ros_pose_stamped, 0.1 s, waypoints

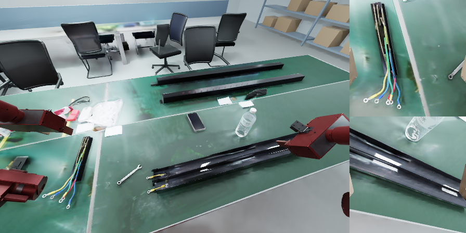R 492 -419 303, 59 1 -81, 52 -77 37, 74. L 491 409 315, 40 -1 -92, -1 -100 1, 74. Base. Camera 177 -3 716, 70 0 -71, 1 -100 1
right_pose: {position: {x: 0.4922, y: -0.4191, z: 0.3030}, orientation: {x: 0.893, y: 0.325, z: 0.292, w: 0.102}}
right_gripper: {position: 0.0740}
left_pose: {position: {x: 0.4913, y: 0.4090, z: 0.3155}, orientation: {x: 0.979, y: -0.005, z: 0.203, w: 0.004}}
left_gripper: {position: 0.0739}
base: {forward: 0.0000, left: 0.0000, turn_left: 0.000}

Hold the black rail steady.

right_pose: {position: {x: 0.4921, y: -0.4194, z: 0.3031}, orientation: {x: 0.893, y: 0.325, z: 0.293, w: 0.102}}
left_pose: {position: {x: 0.4916, y: 0.4087, z: 0.3157}, orientation: {x: 0.979, y: -0.005, z: 0.203, w: 0.004}}
base: {forward: 0.0095, left: -0.0036, turn_left: -0.011}
